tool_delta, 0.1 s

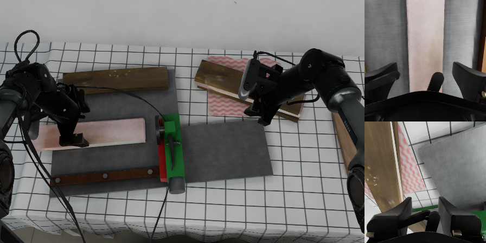R 147 756 407, -42 89 16, -30 3 -95, 39. L -259 796 370, 21 98 1, 7 -1 -100, 85. Camera 876, -2 90 43, 100 2 0

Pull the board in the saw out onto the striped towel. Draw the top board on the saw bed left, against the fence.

R476530496500497500487 L500500500500500500501
